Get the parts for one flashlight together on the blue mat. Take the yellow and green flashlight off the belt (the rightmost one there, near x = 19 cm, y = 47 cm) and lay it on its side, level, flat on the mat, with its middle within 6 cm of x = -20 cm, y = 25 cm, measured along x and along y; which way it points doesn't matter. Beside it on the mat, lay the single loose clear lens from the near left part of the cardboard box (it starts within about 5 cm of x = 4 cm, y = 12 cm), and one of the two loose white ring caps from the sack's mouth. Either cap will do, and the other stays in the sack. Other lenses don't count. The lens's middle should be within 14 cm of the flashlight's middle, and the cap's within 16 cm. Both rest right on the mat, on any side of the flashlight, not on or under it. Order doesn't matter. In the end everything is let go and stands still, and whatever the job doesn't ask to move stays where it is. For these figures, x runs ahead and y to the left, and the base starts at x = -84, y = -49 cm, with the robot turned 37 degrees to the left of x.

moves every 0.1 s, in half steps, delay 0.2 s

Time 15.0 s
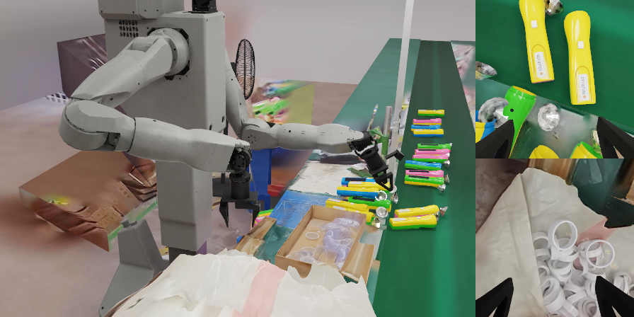C520 R503682581500600500600500493071e403597548 L644695686553585499497501400071e517658731 E500560

B519496500
B519496500
B519496500
B520497500
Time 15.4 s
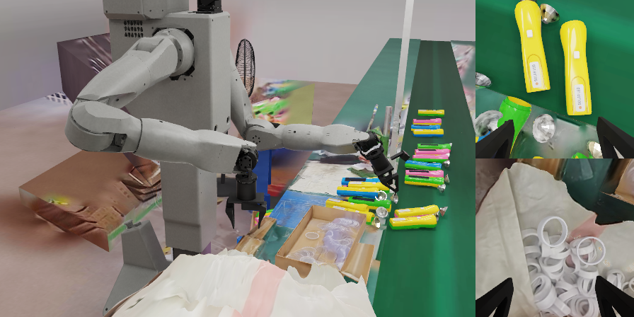C520 R507682579500600500600500493071e408597545 L649695684553585499497501400071e522658729 E500560

B520497500
B520497500
B520497500
B519497500
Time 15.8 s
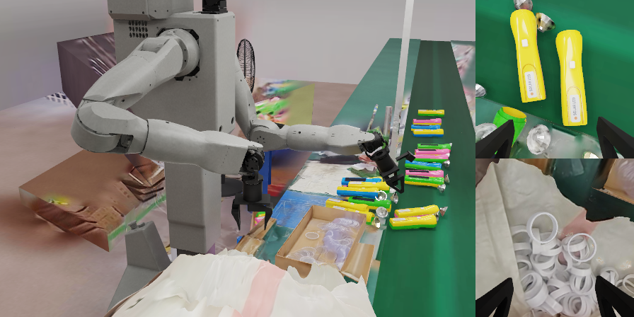C520 R511682576500600500600500493071e412597543 L653695682553585499497501400071e526658727 E500560

B514497500
B509497500
B505498500
hold
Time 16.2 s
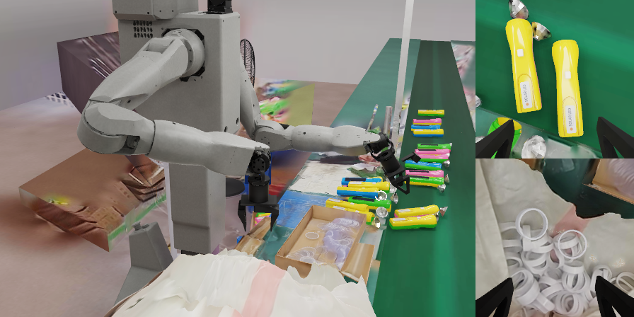C520 R516682575500600500600500493071e416597542 L657694680553585499497501400071e530658725 E500560

hold
hold
R504514494498494501500 L500516494499498504496
R509530490498490501500 L500530487500496506500
R516560486500484500500 L501552474500494511500
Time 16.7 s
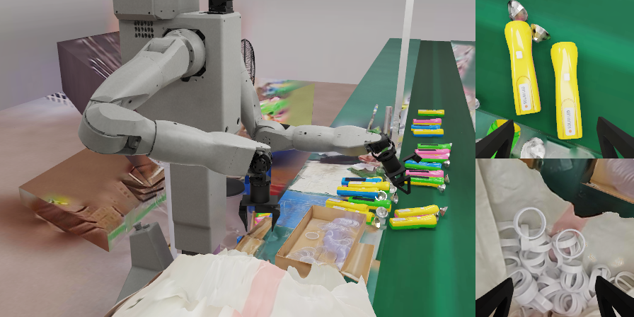C520 R516682574501600500600499494071e417598541 L658695680553585500497501400070e531658724 E500560

R525580480502480499500 L503564467498492513500
R526588478502478499500 L511568471500494513500
R529586479502478499500 L520566478499496509500
R524564485500484500500 L524550491
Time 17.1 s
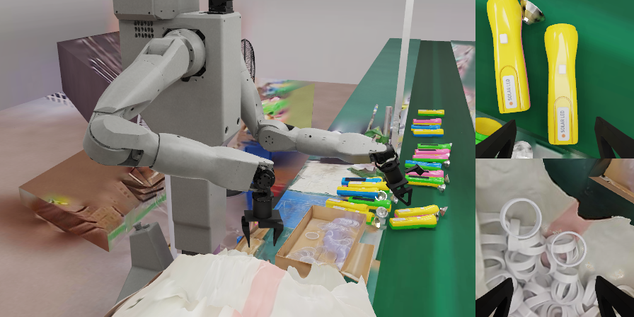C520 R518694570499600499600501507071e419606544 L658707676546589502502501400067e534655719 E500560

R522544490499490498500 L523536500
R514518497501494497500 L515516505e522488509
R506504500 L511500507e513494512
L507496508
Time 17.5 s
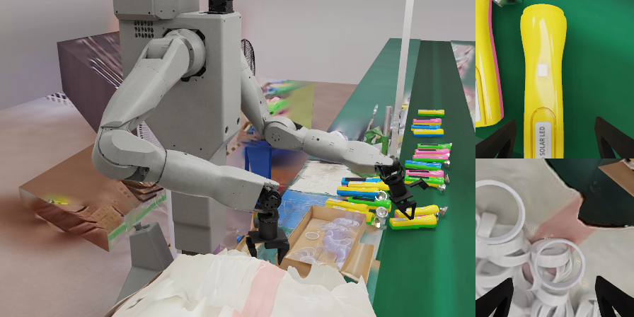C520 R522707567500600499598501518071e422616548 L660717671543590501503500400067e540651715 E500560

L506496506
L504496505
L504496505
L504498505
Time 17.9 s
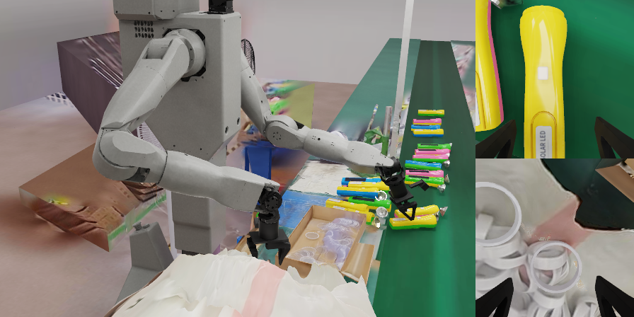C520 R522707567500600500598500518071e422616548 L661718672543590501502500400067e541650716 E500560

L503498503
hold
hold
hold
hold
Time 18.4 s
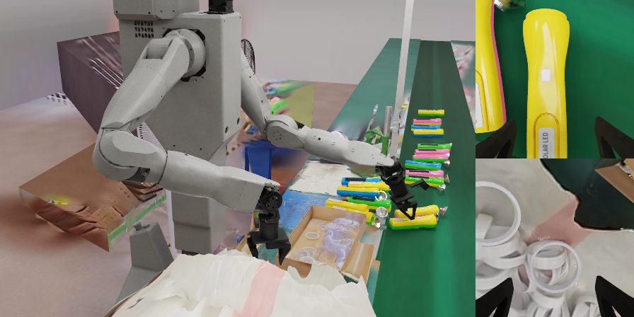C520 R523707567500600500598500518071e422617548 L661717672543590501503500400067e542650716 E500560

R502512495500508500500 L507510502
R503526490500516500500 L515520505
R502536493501512502500 L517526507
R500538506 L515526507
R501536508 L514526503
R500536506 L515526501
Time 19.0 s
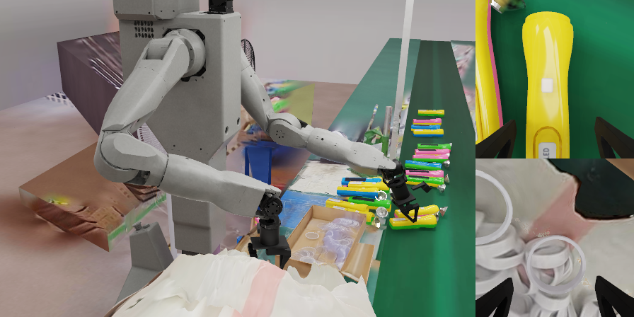C520 R523711565500600499599500512071e423619549 L664721673543590501503499400067e545648716 E500560

R499524504500500500495 L515526501
R499510504500500500495 L515522499
R499504503500500500490 L508512499500498500495
R499502503500500500490 L503502501500498500495
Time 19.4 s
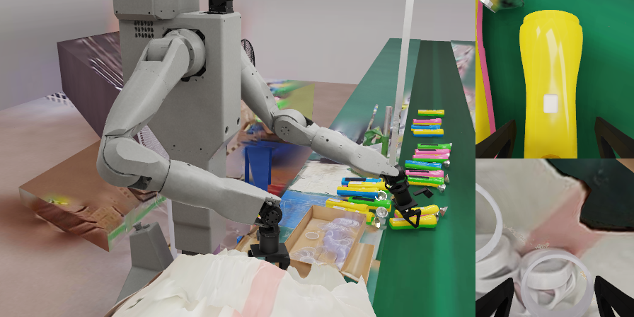C520 R523717565499600499599501511068e423622551 L667727674543590501504500400067e549644714 E500560

R501502502500500500490 L498500501500500500490
R501502502500500500490 L497502499500502500490
R501500502500500500490 L499502496500500500490
R499500503500500500490 L497502499500500500490
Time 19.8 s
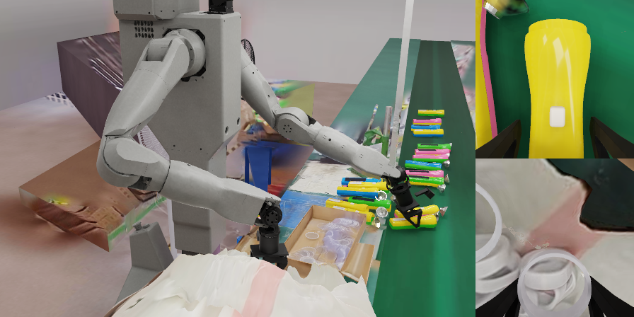C520 R523717565499600499599501511054e423622551 L669727675544590502504500400056e551642713 E500560

R500478500500500500495 L497502499500500500490e503500508
R500456500500500500495 L498502501501500502490
R501436508500500500495 L499482498499500503495
R499422503497502499505 L499462498498500501495
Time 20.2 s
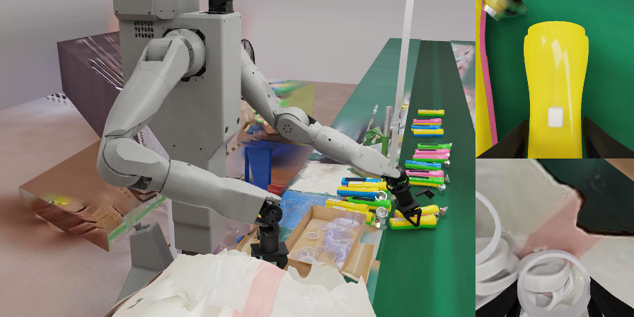C520 R523716567500600500599500512053e423621551 L668727674544590503504501400047e551642714 E500560

R499428509 L499438496499500498495
R499438515 L495428498499502498505
R497466510 L488424507499510498500
R499488503 L480422509499518498500
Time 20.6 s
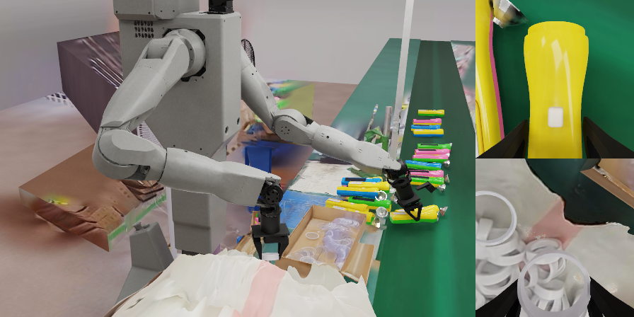C520 R524701569501600500599499511053e422615548 L668718673543590502504500400047e548645716 E500560

L478438510502516499500
L481454511502512499500
L488478502500506500500e496508529
L494490496e503502520
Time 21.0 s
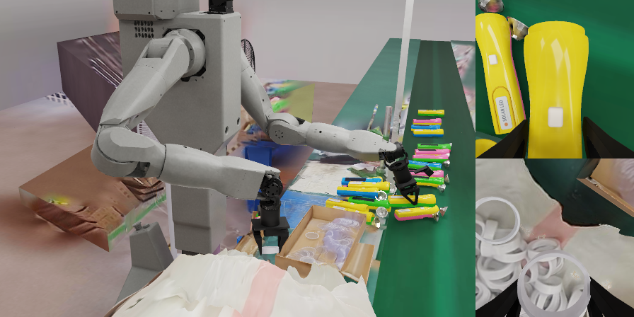C520 R524698571501600500599499512053e422614547 L664704675543590498494501400047e543650723 E500560

hold
hold
hold
L499500496
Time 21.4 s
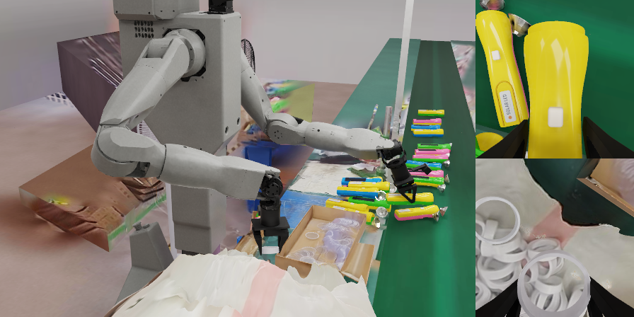C520 R524698571501600500599499512053e422614547 L663703676543590497492501400047e543651726 E500560

hold
hold
hold
hold
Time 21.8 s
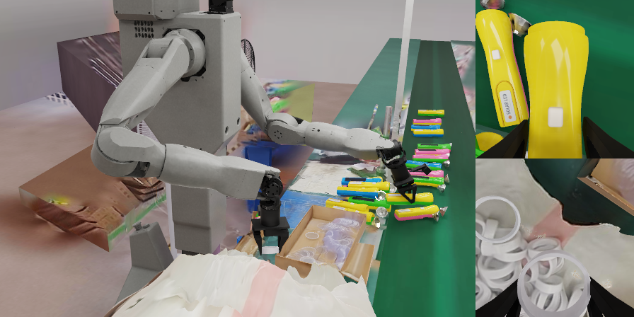C520 R524698570501600500599499512053e422614547 L663703676543590497492501400047e543652726 E500560

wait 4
R504500522 L481500511
R508500546503502501500 L461500521500504500500
R516502569506502500500 L421504539500508500500
R524500591509502497500 L391518569503510501500
R523500594508502497500 L372522587504510501500e416542650
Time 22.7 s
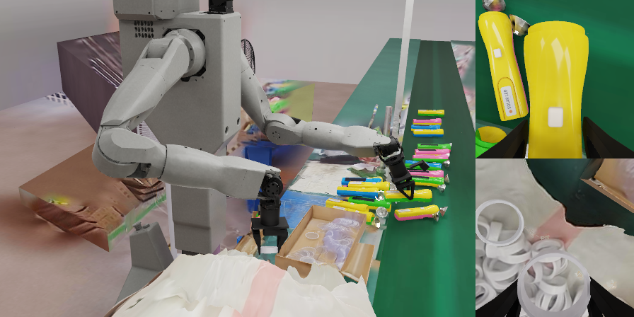C520 R523699573499600499600501509053e423616548 L659700676544590495491499400047e540654732 E500560

R524498589508502497500 L365518592504510501500e410532652
R526498589508502497500 L362510588504512501500e406520647
R525498587508502497500 L354510585503512501500e403508648
R526500589508502499500 L347508583503514501500e403492654
